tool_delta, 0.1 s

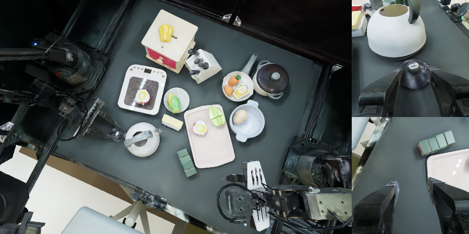R 146 561 -116, -54 84 -5, -8 1 100, 41. L -223 698 55, 82 32 -48, -51 1 -86, 33. Camera 721, 0 99 16, 100 0 0

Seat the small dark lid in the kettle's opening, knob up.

R499499501500499500501 L498499501501499499493
